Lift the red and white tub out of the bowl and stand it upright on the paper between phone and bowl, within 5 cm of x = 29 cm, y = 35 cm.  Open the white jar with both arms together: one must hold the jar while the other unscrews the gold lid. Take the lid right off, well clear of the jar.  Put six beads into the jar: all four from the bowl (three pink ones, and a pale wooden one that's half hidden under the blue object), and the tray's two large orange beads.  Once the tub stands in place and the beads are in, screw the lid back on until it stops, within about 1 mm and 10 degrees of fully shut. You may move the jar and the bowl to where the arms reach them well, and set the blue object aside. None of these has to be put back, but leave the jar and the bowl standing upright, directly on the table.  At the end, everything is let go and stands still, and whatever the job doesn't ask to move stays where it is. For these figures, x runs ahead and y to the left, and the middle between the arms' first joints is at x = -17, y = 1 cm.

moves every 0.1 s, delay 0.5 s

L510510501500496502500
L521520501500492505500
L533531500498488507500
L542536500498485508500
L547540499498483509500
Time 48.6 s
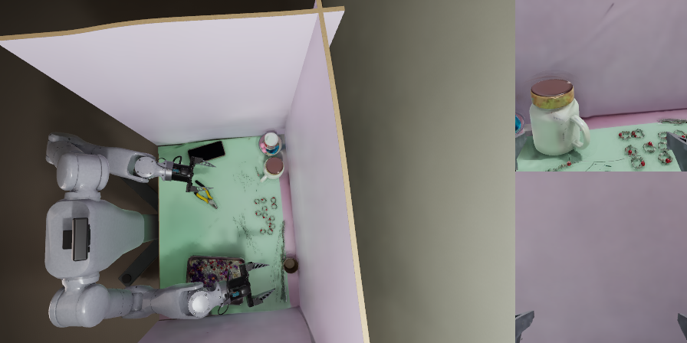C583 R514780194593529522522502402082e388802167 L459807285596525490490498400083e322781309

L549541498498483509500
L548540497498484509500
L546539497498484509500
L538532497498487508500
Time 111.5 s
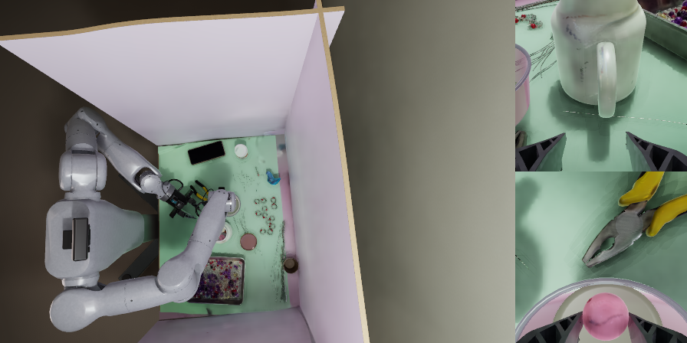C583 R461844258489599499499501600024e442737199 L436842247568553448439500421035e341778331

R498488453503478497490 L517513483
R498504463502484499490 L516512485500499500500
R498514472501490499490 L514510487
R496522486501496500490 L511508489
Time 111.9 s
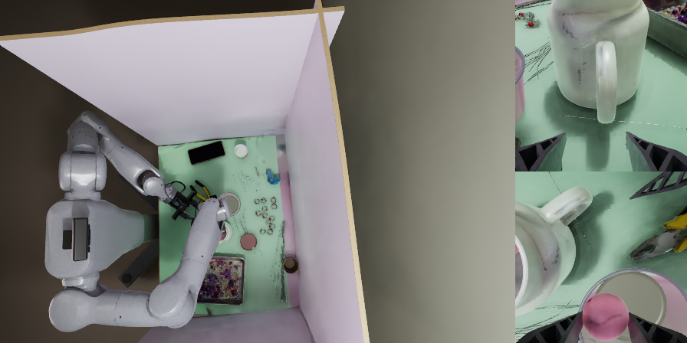C583 R461825247495600497467501594024e443722186 L439845245568553449440500420035e342782328

R496526495 L510507492
R498526499 L508506493
R499525499 L507506494
R498515499499500501514 L503504496500500500464
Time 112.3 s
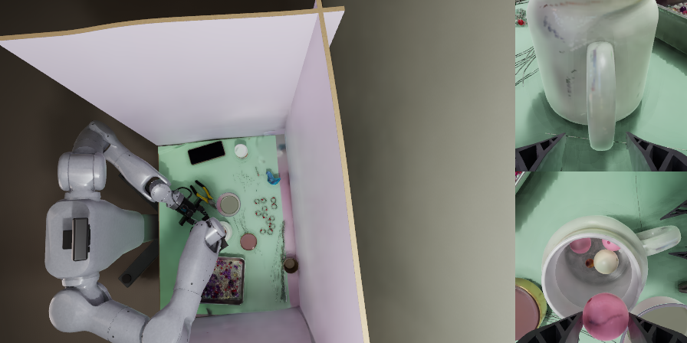C583 R461822231501600500440501580024e441719168 L445849239568553450441500419035e346789321

R498505499499500501506 L501501499500500500464
L500500499500500500479
L500500500500500500488
L500500500500500500488
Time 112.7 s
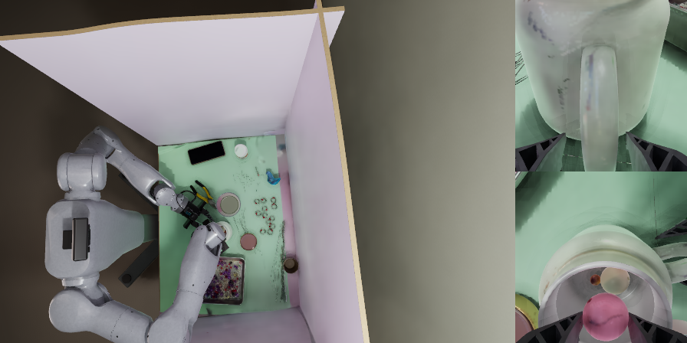C583 R461831229501600501439500579024e442725166 L449852236569553450441500419035e349792318

L500500500500500500488
hold
hold
hold
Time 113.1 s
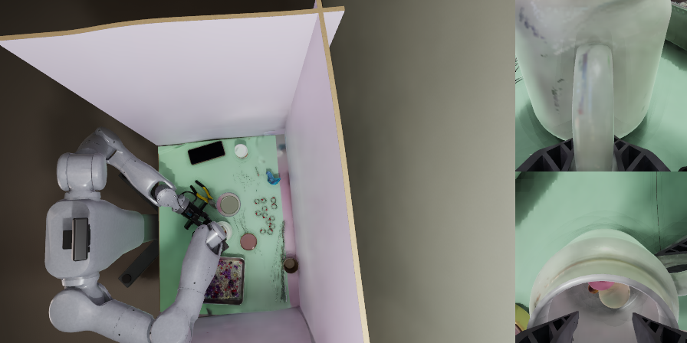C583 R460834228500600500438500579030e442727167 L450853235569553450441500419013e350793317

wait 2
R501490500
R501480500500501500500
R510470498501502499507
R520465496501502499507
R539478489501503499524
R554493484501504499521
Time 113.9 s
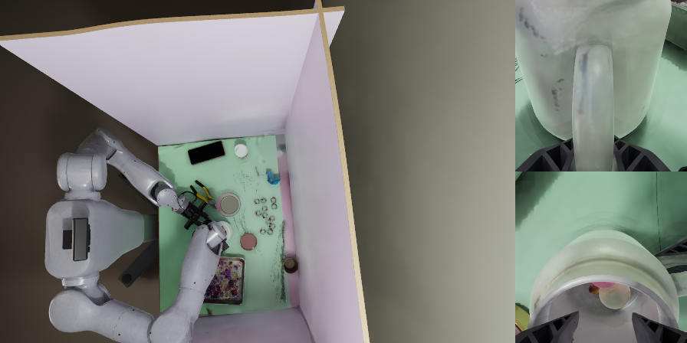C583 R460833228500600499439500579030e442726167 L450853235569553450441500419013e350793317

R557504481501504499531
R555508482501504500522
R538525489501504500517e507518517
R522540495501503500508e507521520
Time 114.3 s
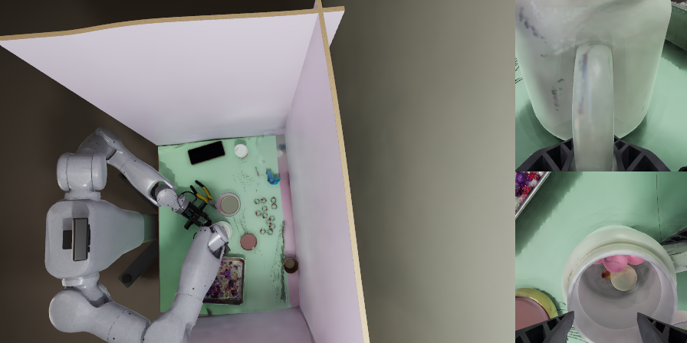C583 R465823226499600499440500580040e441721165 L450853235569553450441500419013e350793317

R506539496
R500531499499501501500
R498517501
R498507501e501499505
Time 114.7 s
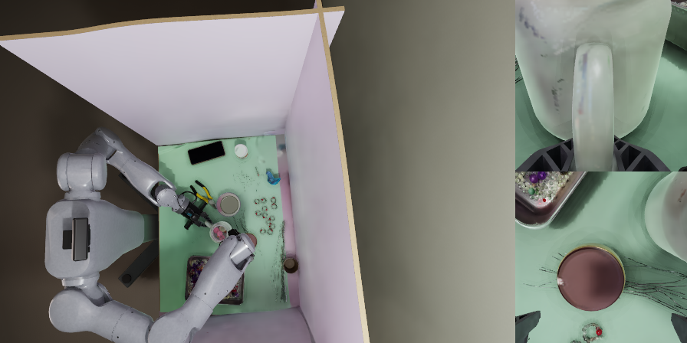C583 R488825219500600500444500583077e442727166 L450853235569553450441500419013e350793317

Re501495503
hold
hold
hold
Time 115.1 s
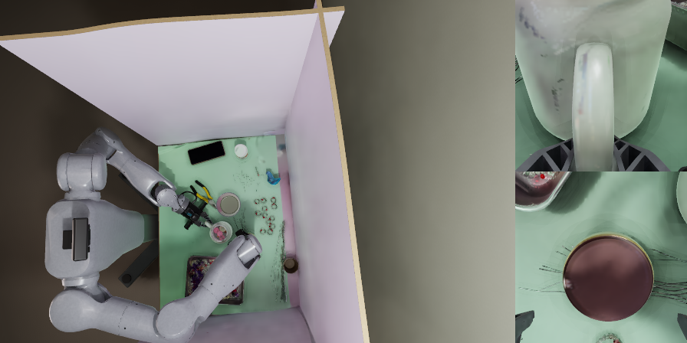C583 R492837218500600500446500584082e443733172 L450853235569553450441500419013e350793317

hold
R500511500
R499523500
R497531499
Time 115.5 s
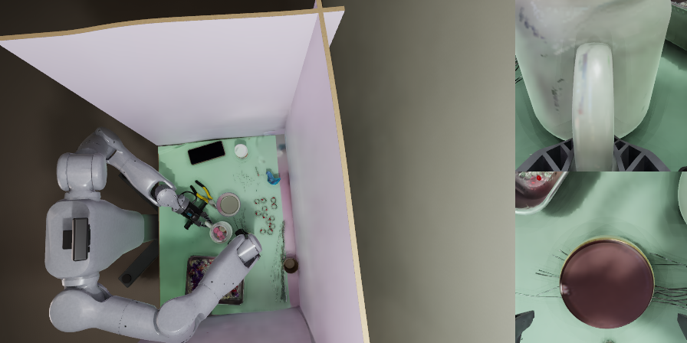C583 R491838218500600499445500584082e444734173 L450853235569553450441500419013e350793317

R496532499e501513514
R497529499e501510516
R498524498
R499514499499500500460
R498506499500500500460
R498502499500500500460
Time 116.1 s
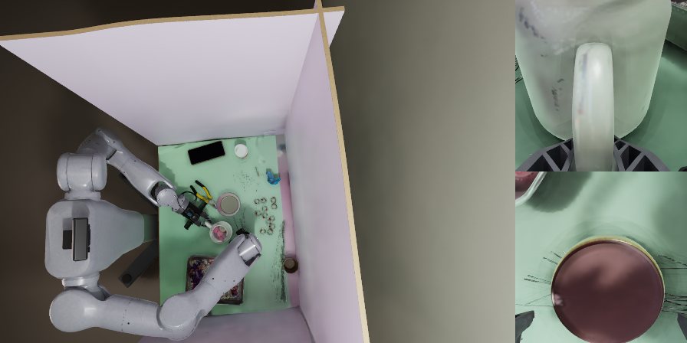C583 R492847218500600501446500584082e444738175 L450853235569553450441500419013e350793317

R498502499500500500460
R498502499500500500460
R498502499
R498502499
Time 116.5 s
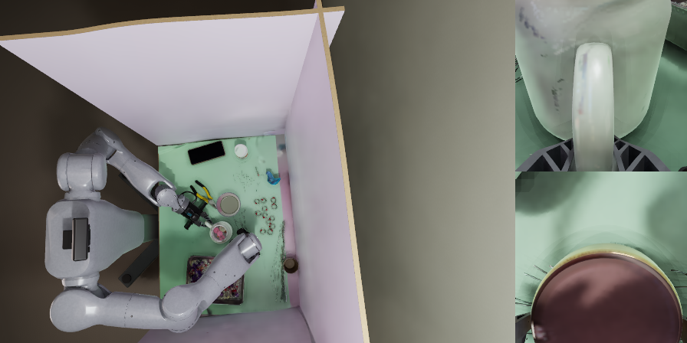C583 R492854218500600500446500584077e444742179 L450853235569553450441500419013e350793317

R498502499
R498502499
R498502499
R498502499
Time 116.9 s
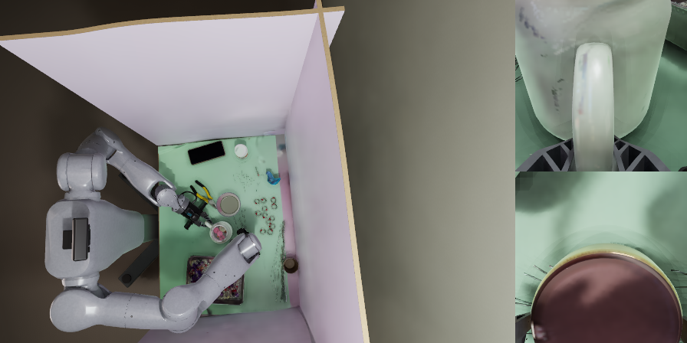C583 R492854218501600500446500584077e444741179 L450853235569553450441500419013e350793317

R498502499
R498502499
R498502499
R498502499
R498502499
R498502499
R498502499
R498492499
R498481499
R496461501
R493448503500499500490e498454490
R487439507e495445491
R482437505499498499490
R471451510500497499490
R462467513500497499490
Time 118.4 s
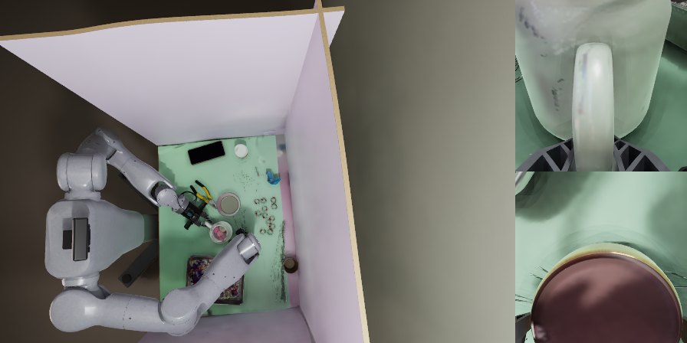C583 R490849217500600500446500584077e444737177 L450853235569553450441500419013e350793317

R455484516
R455494516e493479507
R464505512500498500490e498490509
R475512507499497500490
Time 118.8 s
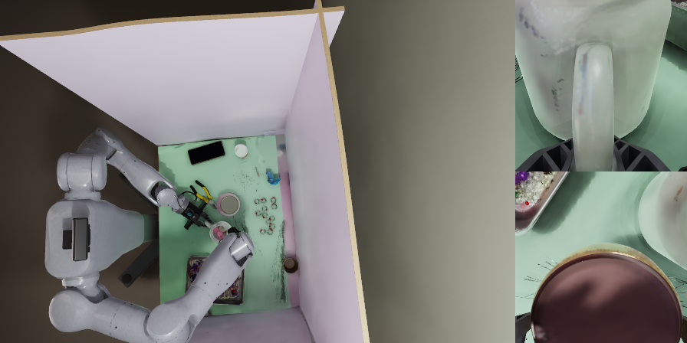C583 R483827221499600500445499583077e442718173 L450853235569553450441500419013e350793317

R487516502
R493517500
R498517498
R498517498
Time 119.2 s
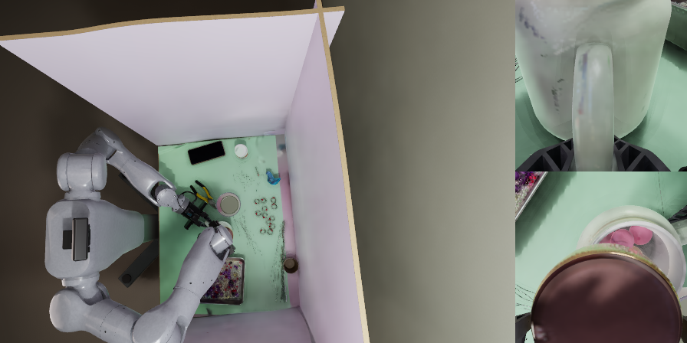C583 R466821228500600501444499583077e439709173 L450853235569553450441500419013e350793317

R498511498
R498505498
R498502498
R498502498
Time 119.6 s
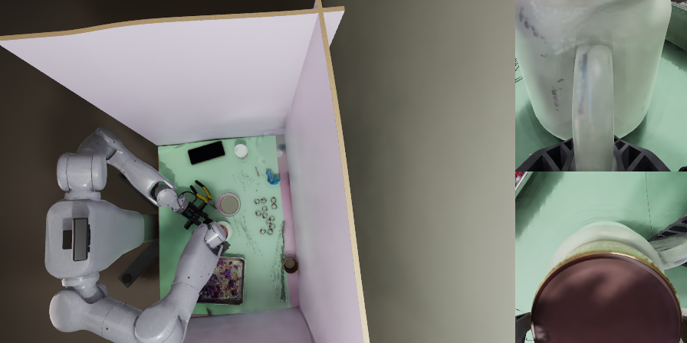C583 R462826229500600501442500582077e440710175 L450853235569553450441500419013e350793317

R498502498
R498502498
R499502498
R499502498
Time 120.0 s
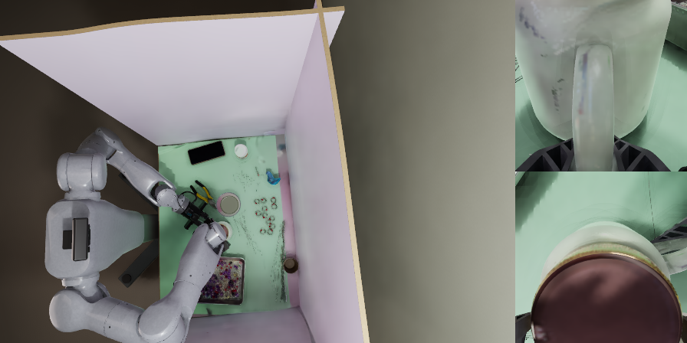C583 R462829229500600501442499582077e441712176 L450853235569553450441500419013e350793317

R499502498
R499502498
R498502498
R498502498
R499502498
R499502498499505500506
R499501498499510500500
R499501498499517500500
R499501498500523500500
R499501498500524501500
R499501498500524501500
R499501499500524500500
R499501499500524500500
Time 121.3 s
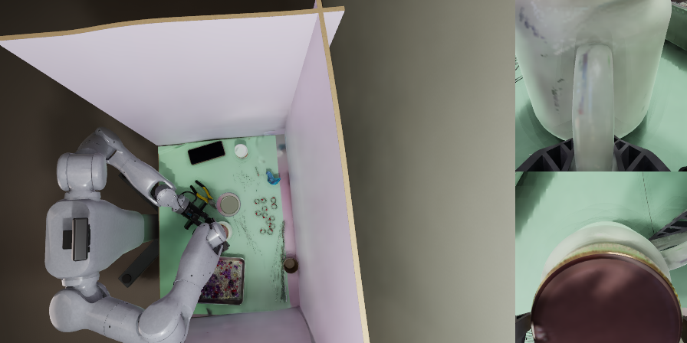C583 R462829229500600500452500588077e441712176 L450853235569553450441500419013e350793317

R498501499500524501500e501509491
R499501499500524501500e501510490
R499501499500524501500
R499501499500524500500
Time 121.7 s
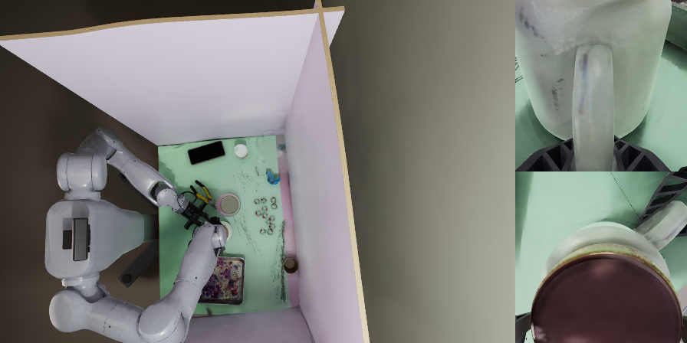C583 R462829229500600500485500599077e441712176 L450853235569553450441500419013e350793317

R499501500500525500500
R499500500500525500500
R499500500501524500500
R499500500501524501500e500512488
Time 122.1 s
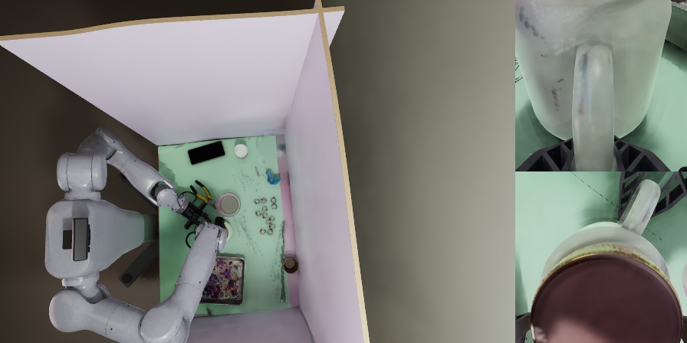C583 R462830228500600500521500598077e441715174 L450853235569553450441500419013e350793317

R499500500501524501500e500513488
R499500500501525500500
R499500500501525500500
R499500501501524500500
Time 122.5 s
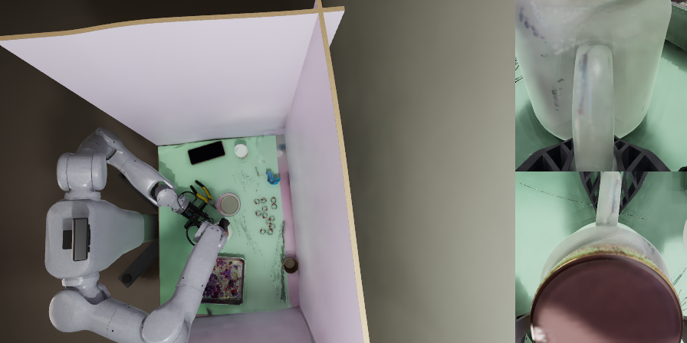C583 R462830228501600499555500584078e441717171 L450853235569553450441500419013e350793317

R500500501500519500500
R500500501501514501500
R500499502501508501514 L500500499500500500524
R500499502501503500506 L500500499500500500523
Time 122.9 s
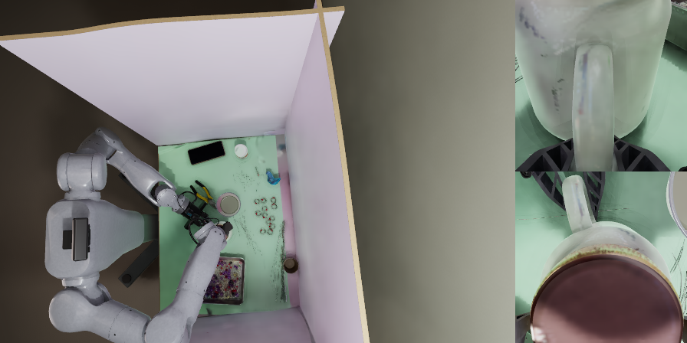C583 R461830228500600500581500559078e441721168 L450853235569553450441500419013e350793317

R500498502501500500505 L500500500500500500518
R500498502
R501498501
R501498501
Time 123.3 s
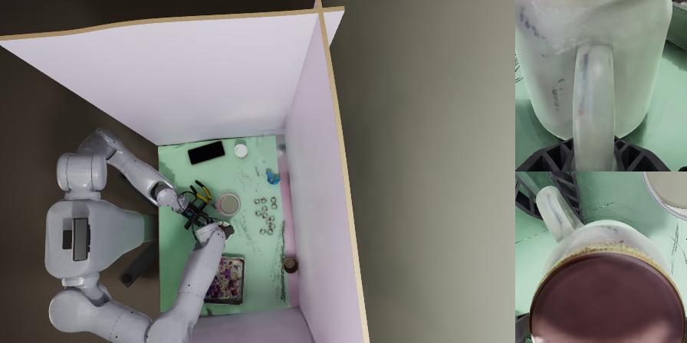C583 R461830227500600499593500538077e441724165 L450853235569553450441500419015e350793317

R501498501
hold
hold
hold
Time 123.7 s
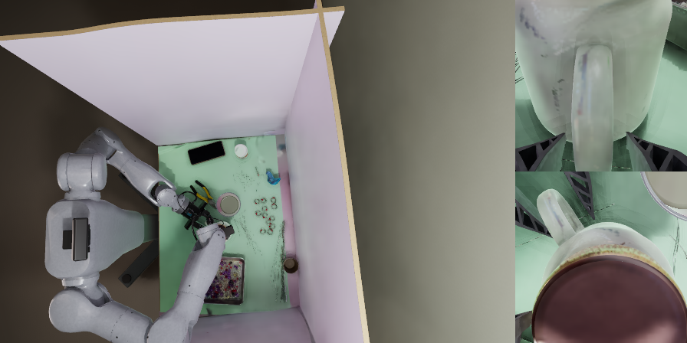C583 R461830228500600500593500537082e441725165 L450853235569553450441500419036e350793317

hold
R500490500 L493495505
R500482500 L486490510
R502471501 L478484517
R501465501 L473480521
R502468501 L475482519
R502474500 L479486515
R501486500 L489492509
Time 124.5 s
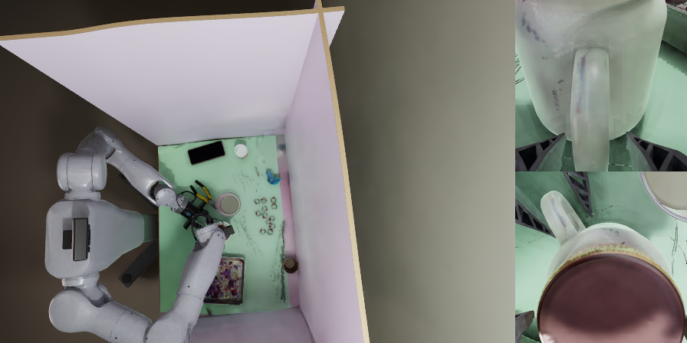C583 R461828228499600500593501537082e441723164 L448851236569553450441500419036e348791318

R501495500 L496498503
hold
Re500496503
Re500496503
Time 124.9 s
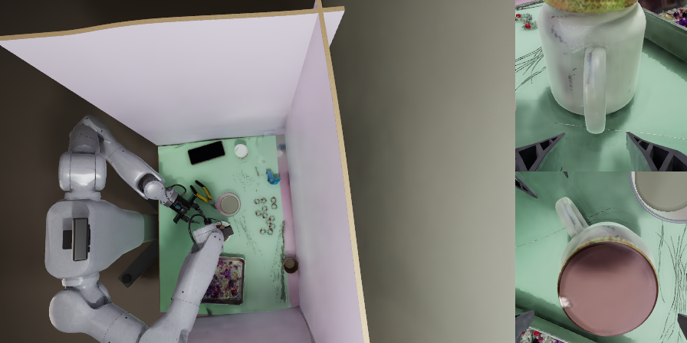C583 R461816228499600500593501537082e439716162 L439844243569553450441500419036e342783326

hold
hold
hold
hold
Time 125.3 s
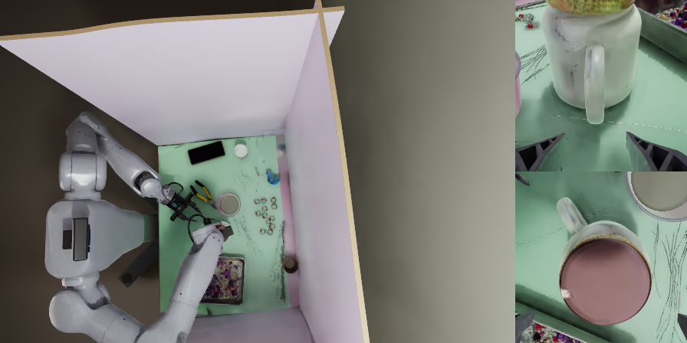C583 R461813228500600501593500537082e438714162 L437843244569553450441500419036e341780328

hold
hold
hold
hold
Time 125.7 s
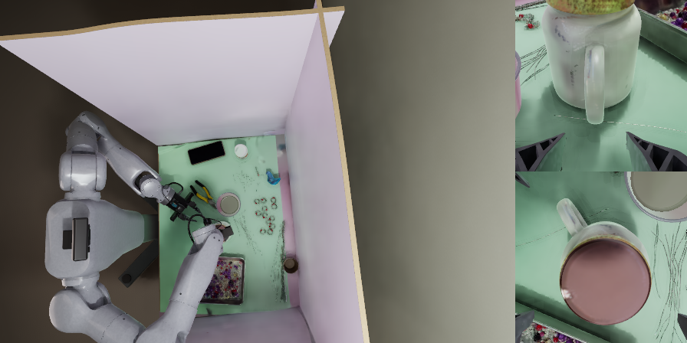C583 R461813228500600500593500537082e438714162 L437843244569553450441500419036e341780328

hold
hold
hold
hold
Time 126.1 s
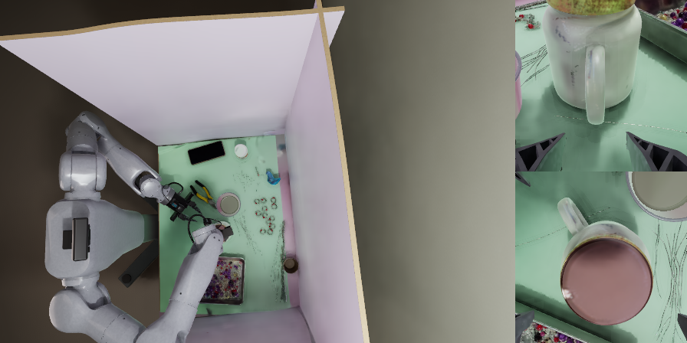C583 R461813228500600500593500537082e438713162 L437843244569553450441500419036e340780328

hold
hold
hold
hold
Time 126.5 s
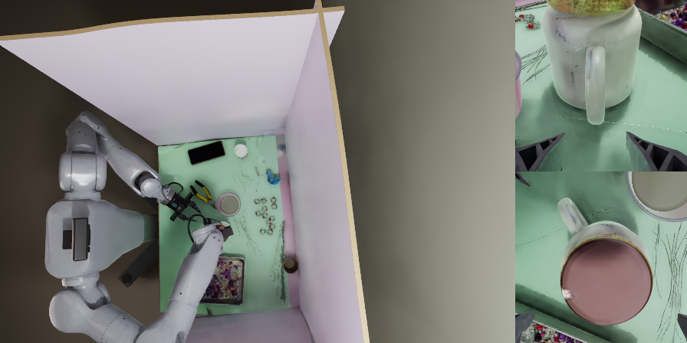C583 R461813228500600500593500537082e438713162 L437843244569553450441500419036e340780328

done
